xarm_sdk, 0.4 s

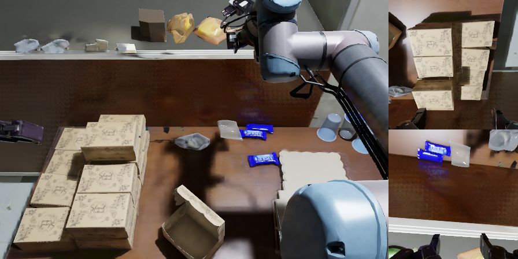R 753 -133 392, 64 7 -77, -11 99 0, 58. L 374 360 425, 50 -2 -87, 2 100 -1, 87. Camera -1 3 862, 68 2 -74, 1 -100 -1
right.set_servo_cartesian([753.2, -133.1, 392.4, -179.9, 39.8, -173.7])
right.set_gripper_position(559)
left.set_servo_cartesian([374.0, 360.3, 424.8, -179.3, 30.0, 179.1])
left.set_gripper_position(849)

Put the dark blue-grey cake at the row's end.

right.set_servo_cartesian([755.1, -78.6, 276.6, -180.1, 39.9, -169.1])
left.set_gripper_position(850)
